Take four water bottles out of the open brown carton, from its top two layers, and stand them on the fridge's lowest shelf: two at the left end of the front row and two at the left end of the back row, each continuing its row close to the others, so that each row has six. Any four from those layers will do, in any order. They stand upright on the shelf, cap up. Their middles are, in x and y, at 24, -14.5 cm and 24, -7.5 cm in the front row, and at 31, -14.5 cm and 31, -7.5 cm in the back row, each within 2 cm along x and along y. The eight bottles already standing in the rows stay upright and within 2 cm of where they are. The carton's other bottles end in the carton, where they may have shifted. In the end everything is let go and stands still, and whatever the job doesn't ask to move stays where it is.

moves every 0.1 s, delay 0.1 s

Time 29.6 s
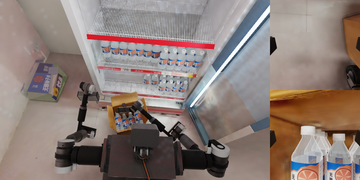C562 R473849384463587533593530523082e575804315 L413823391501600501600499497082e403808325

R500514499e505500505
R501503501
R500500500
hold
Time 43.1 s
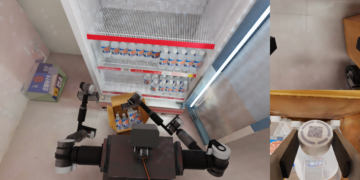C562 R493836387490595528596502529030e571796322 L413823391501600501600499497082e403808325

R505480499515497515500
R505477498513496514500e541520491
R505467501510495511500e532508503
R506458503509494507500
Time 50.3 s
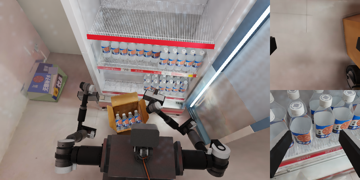C562 R549790405530554579593501464048e595803325 L413823391501600501600499497082e403808325

hold
hold
hold
hold
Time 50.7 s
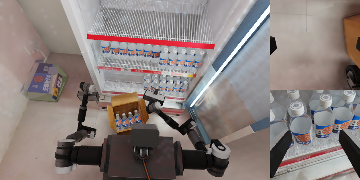C562 R549790405530554579593501464048e595803325 L413823391501600501600499497082e403808325

done
